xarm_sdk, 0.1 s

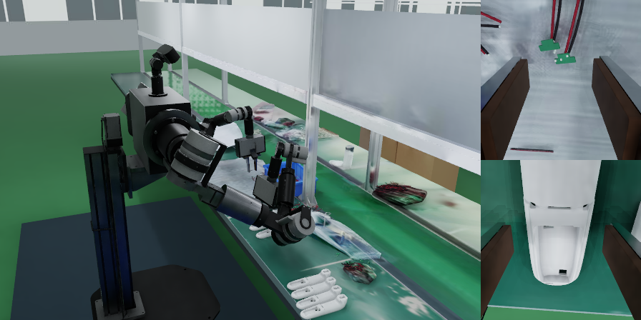R 320 -255 27, -24 -3 -97, 14 -99 0, 45. L 487 222 47, 9 0 -100, -100 -3 -9, 30. Camera -337 -1654 842, 35 87 -34, 93 -38 0
right.set_servo_cartesian([320.4, -255.5, 27.1, -180.0, 13.9, 7.8])
right.set_gripper_position(519)
left.set_servo_cartesian([486.8, 222.5, 47.2, -175.0, -0.4, -88.4])
left.set_gripper_position(348)

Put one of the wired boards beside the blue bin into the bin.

right.set_servo_cartesian([321.5, -253.9, 40.9, -179.7, 13.7, 7.9])
right.set_gripper_position(510)
left.set_servo_cartesian([487.8, 233.7, 34.4, -178.7, -0.2, -88.3])
left.set_gripper_position(296)
